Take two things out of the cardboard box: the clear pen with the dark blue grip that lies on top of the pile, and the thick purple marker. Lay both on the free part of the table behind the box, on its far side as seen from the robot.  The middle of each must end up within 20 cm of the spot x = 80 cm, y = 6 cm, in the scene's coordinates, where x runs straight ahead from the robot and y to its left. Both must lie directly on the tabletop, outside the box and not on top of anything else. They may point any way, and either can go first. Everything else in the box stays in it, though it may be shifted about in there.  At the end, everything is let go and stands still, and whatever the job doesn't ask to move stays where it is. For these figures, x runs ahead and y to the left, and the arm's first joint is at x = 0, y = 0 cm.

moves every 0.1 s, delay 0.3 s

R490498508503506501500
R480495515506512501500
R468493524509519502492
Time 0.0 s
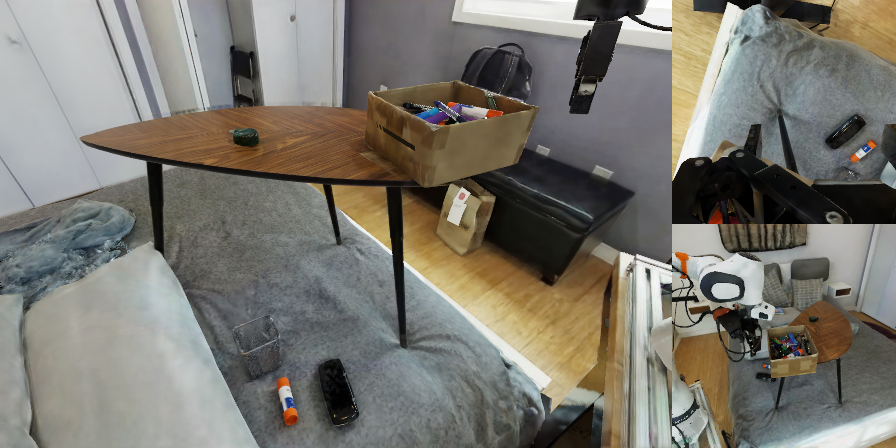C537 R589538370503598482446486417082e669454297

R461491529511523502492
R468492523508518502495
R467493524508519502483
R464493527508521503483
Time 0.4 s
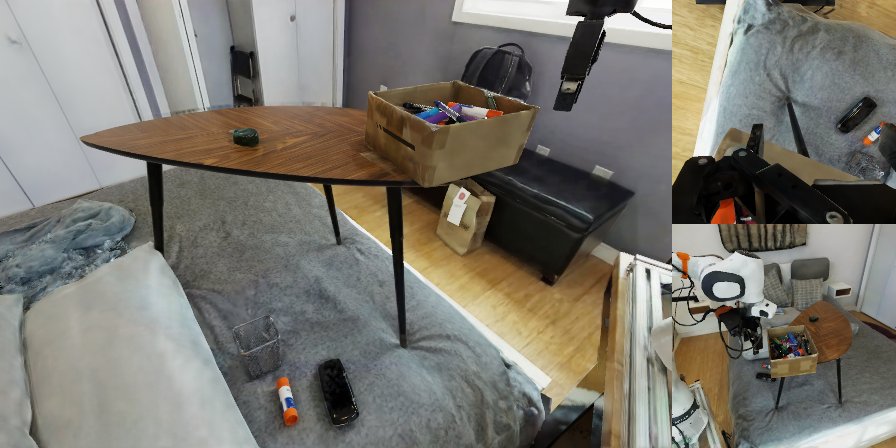C537 R583537374499599489435491424073e667453297

R471494522506517503483
R468495524507518503476
R465496526508519503483
R470497522507516502485
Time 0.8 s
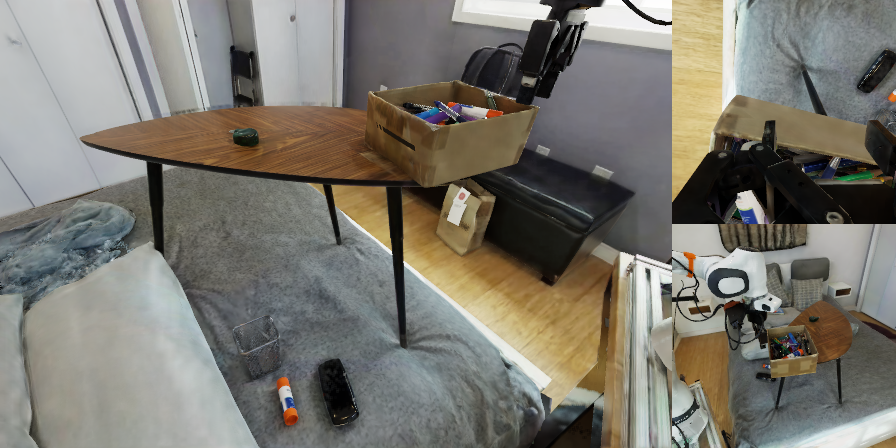C537 R574536381496600498423496436056e662451298

R471500522506516502480
R474501522506515501485
R476502522506514501489
R479501520506512501500
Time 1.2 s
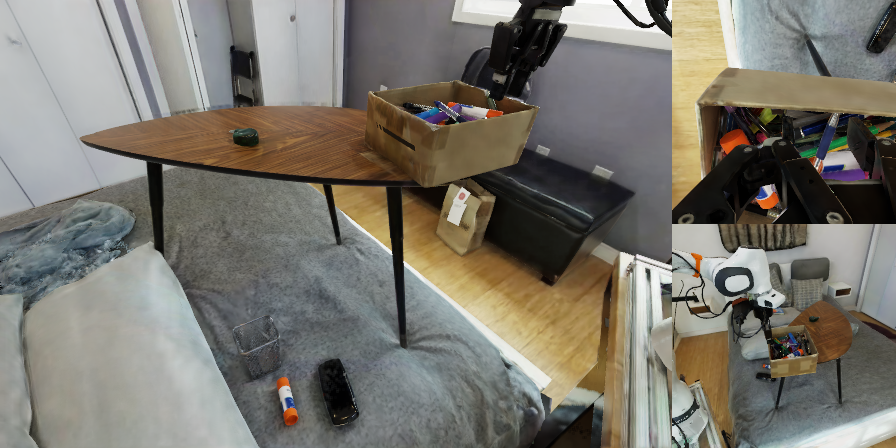C537 R566536386494600506414498449036e656449300

R485500516505509500500
R489501515505508500500
R491501514505507500500
R491501513505506500500
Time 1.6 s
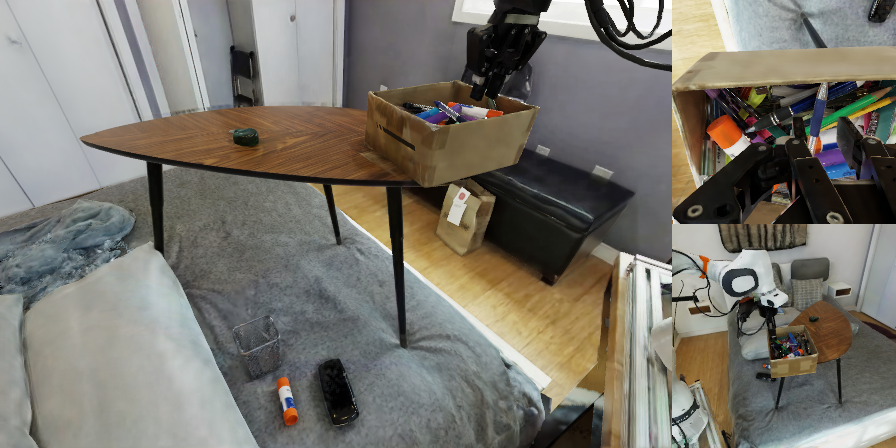C537 R560537389493599511409498460024e652448302

R491502513505506500500
R491502512505506500500
R491503512505506500500
R493502511504505499500
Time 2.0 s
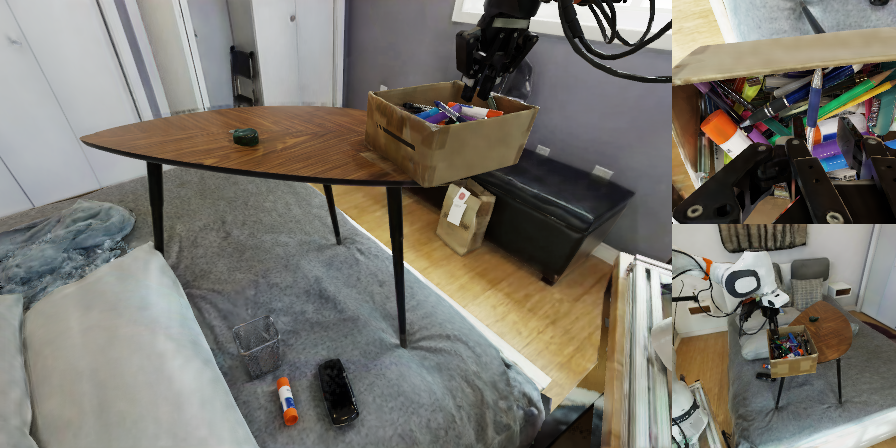C537 R558538391493599514406498465024e649448303

R495501509503503499500
R496499508503502499500
R497497508
R497496507
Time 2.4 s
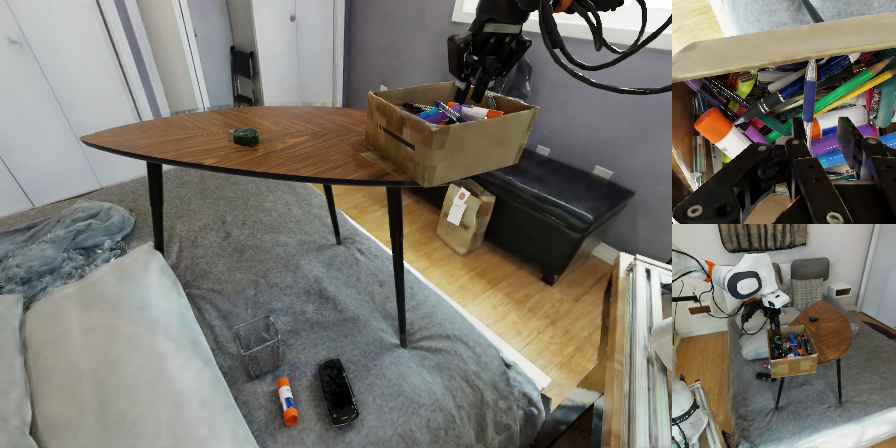C537 R557540393494599516405499469024e648447304

R497496507
R498497506
R498499504
R499500502
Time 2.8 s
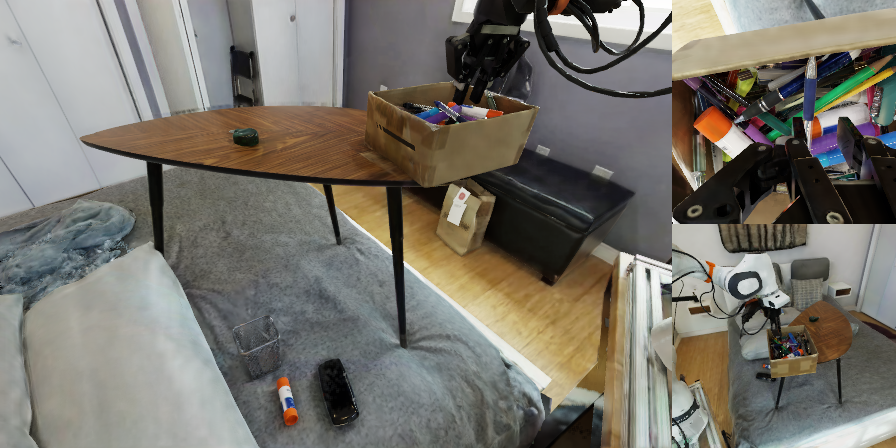C537 R556539393494598517405500470024e647447304

hold
hold
hold
hold
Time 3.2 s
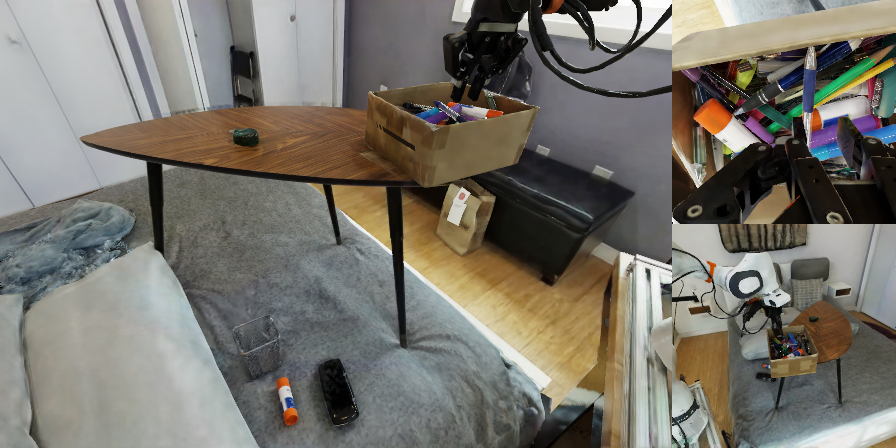C537 R556539395495598518405500470024e646447305

R501507501500501500500
R502515503
R502521504
R502526504
R503525502
R503521501
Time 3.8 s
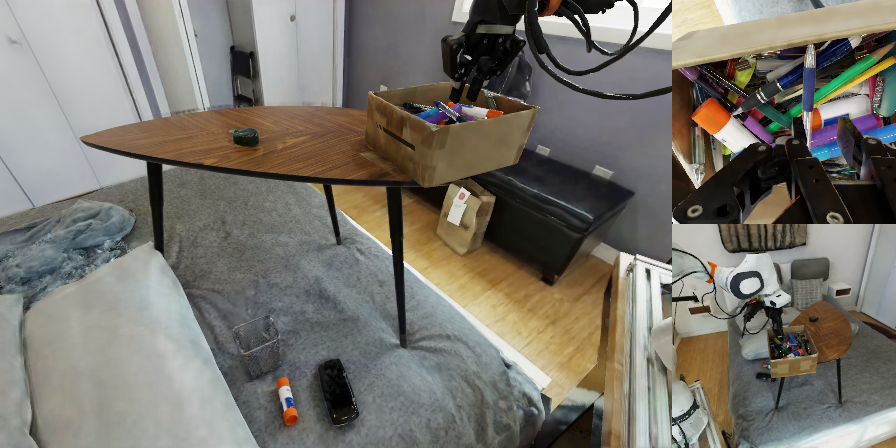C537 R555541396495598519404500471024e645447306

R503516500
R503513499
R503510499
R504509498
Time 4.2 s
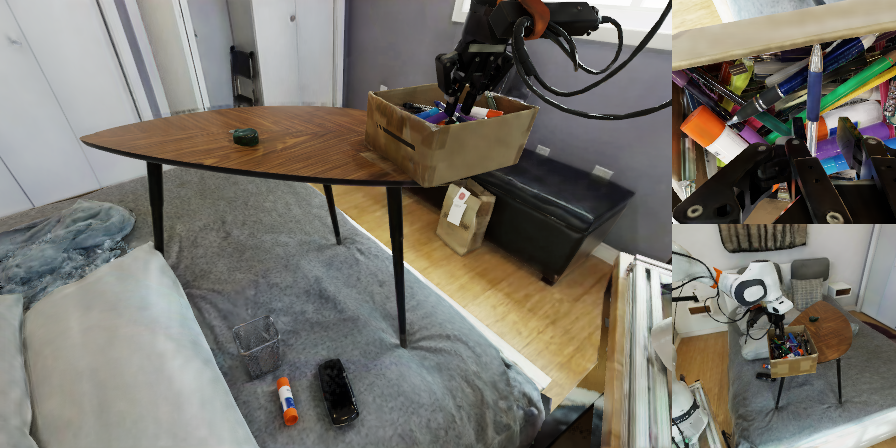C537 R555547397495598518404501471024e643447308

R504508498
R504507498
R504506497
R504505497
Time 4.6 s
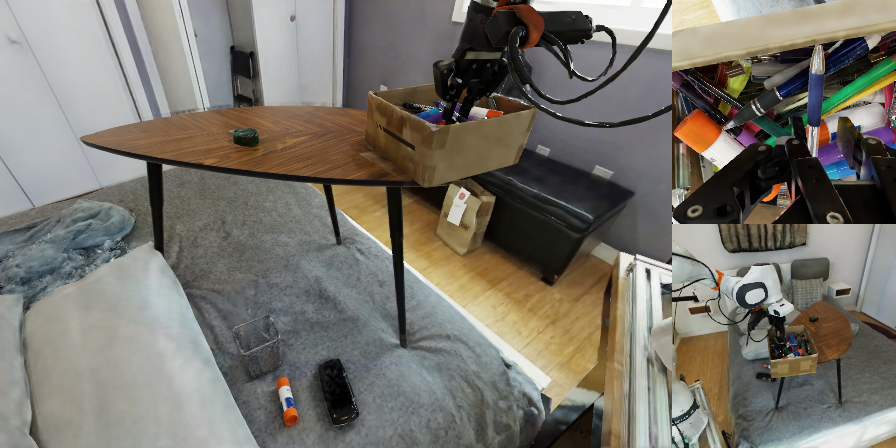C537 R555549397495598518404501471024e642446309

R504504497
R504504497
R504504497
R504503497
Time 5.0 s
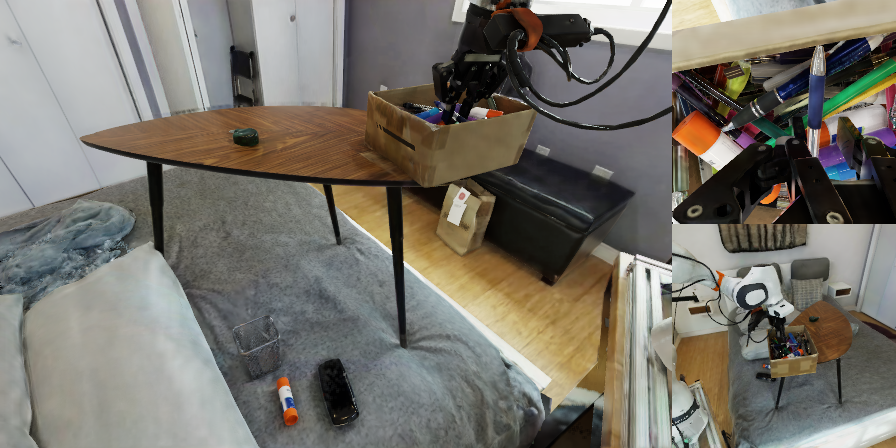C537 R555550397495598518404500471024e642446310

R504501498500501501475
R503499498500501501475
R502498499500501501478
R501497498500500500488
R501497498500500500489
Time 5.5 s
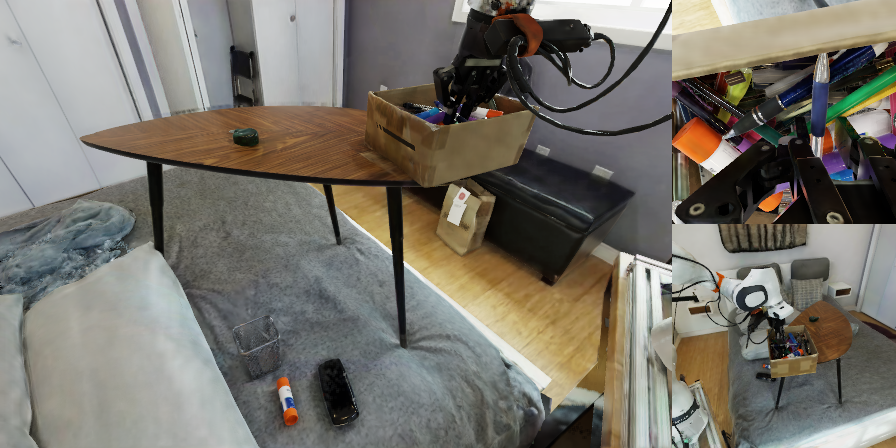C537 R555551397495598518404500471011e642446309

R501498498500500500489
R500494499
R500489500
R499475502
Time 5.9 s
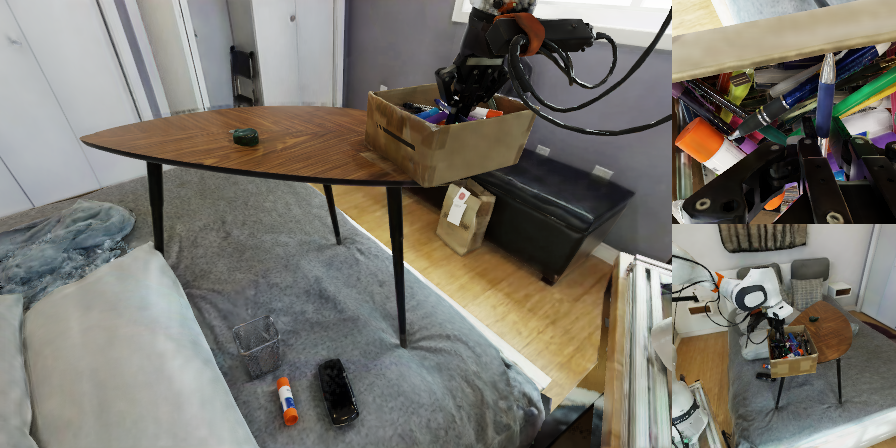C537 R556550397495598519404500472011e643447309

R499463504
R499457505
R499456505
R500470504497499499490
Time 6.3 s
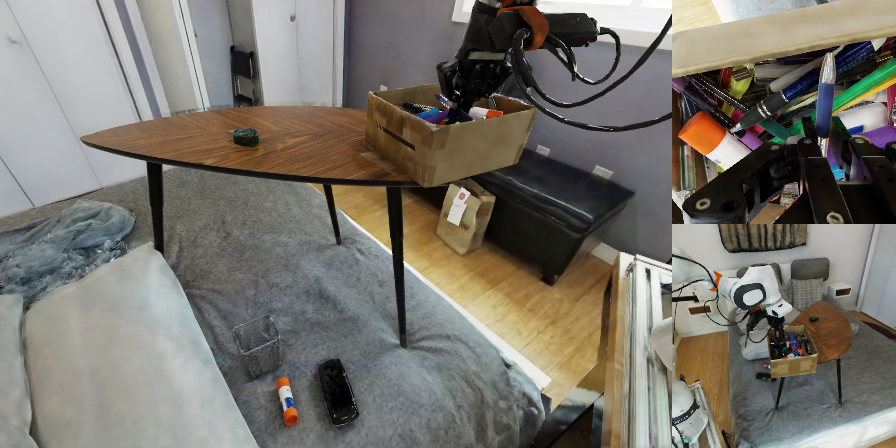C537 R555546397494598520404500472011e644447307

R500483503497499499490
R500493501496499498490
R499498501496498498490
R499499501496498498490
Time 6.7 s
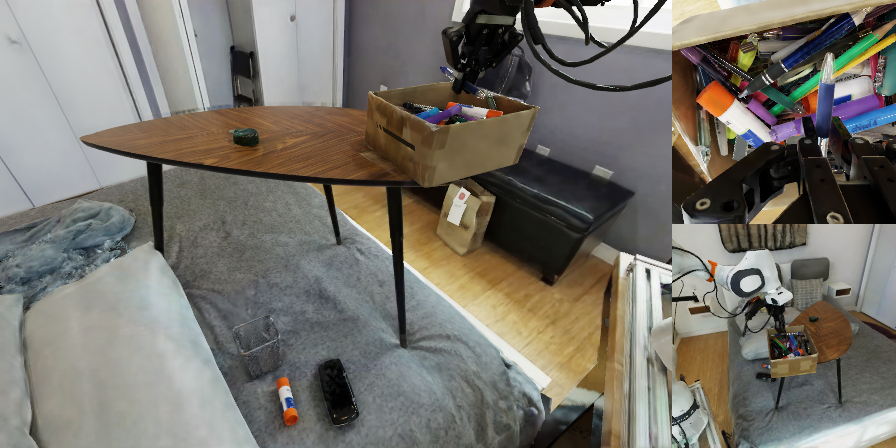C537 R555536399493597522404499473011e646447305

R498498501496498498490
R497499501497499499490
R496500501
R496501501
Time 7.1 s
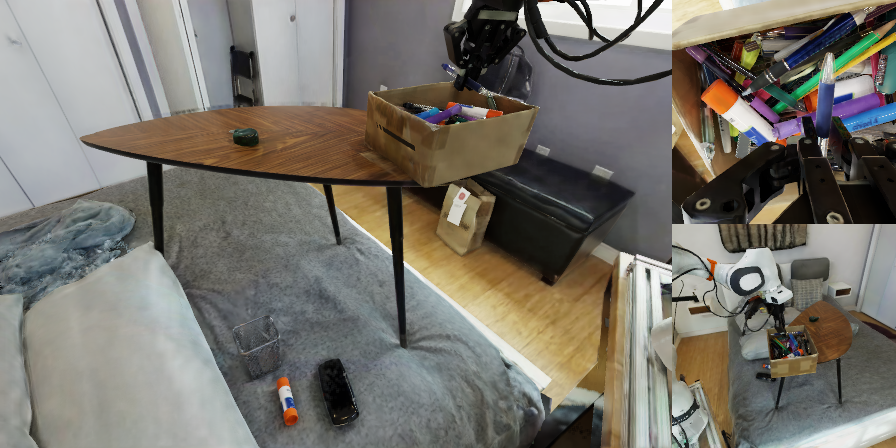C537 R556535398494598521404500472011e646447305

R497502500
R498501499
hold
hold
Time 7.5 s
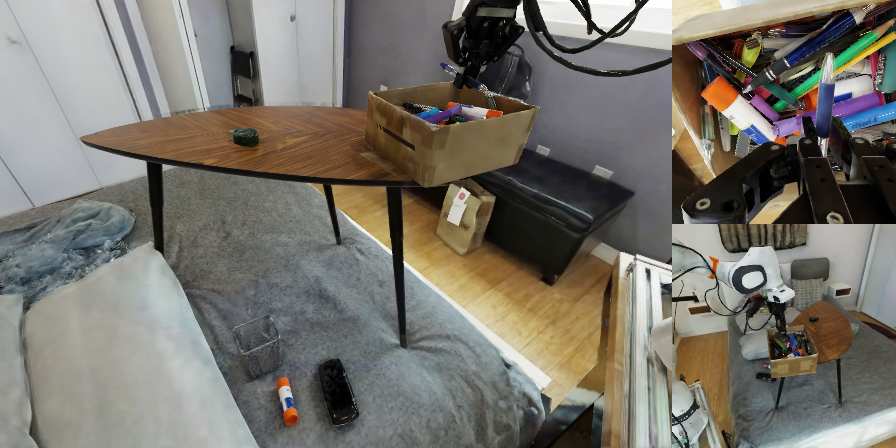C537 R555535399495598519404500472011e645447306

R501499498
hold
R488499502500496500490
R475499507500493500490
R462499512499489500490
R453501516499488499490
